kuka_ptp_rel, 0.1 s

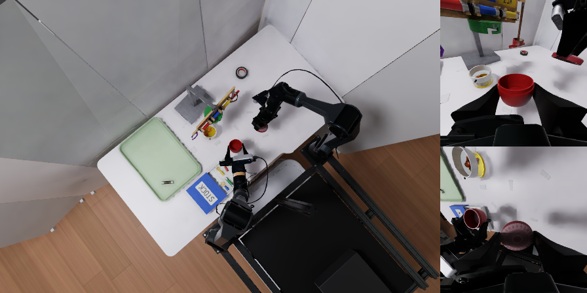R joints 11 94 -62 24 68 5, 254 -165 150, -17 38 -91, -8 -93 -37, 63. L joints -67 113 -30 -35 -62 0, 253 -15 108, 77 -55 -33, -54 -83 13, 61. Camera 179 144 1284, 10 -9 -99, -65 -76 0

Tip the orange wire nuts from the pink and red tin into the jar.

R: PTP_REL {A1 2.75, A2 0.26, A3 -0.39, A4 0.61, A5 -1.03, A6 2.47}
R: GRIP(22.5)
L: PTP_REL {A1 -0.33, A2 -0.11, A3 0.70, A4 0.62, A5 -0.34, A6 2.17}
L: GRIP(20.2)
